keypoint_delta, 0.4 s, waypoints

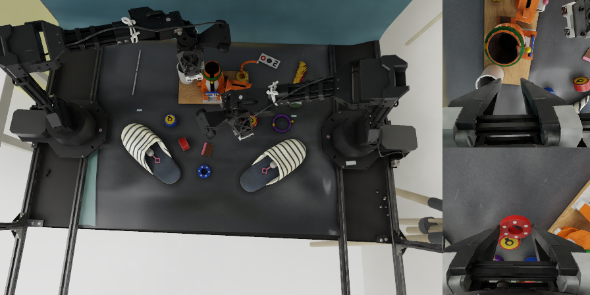R 60 887 304, 4 100 7, -41 -5 91, 43. L -63 772 438, 18 98 3, 11 1 -99, 26. Camera 943, 1 97 23, 100 -1 0

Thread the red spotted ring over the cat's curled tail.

R540477511453501500468499481 L470514467493502471483503522
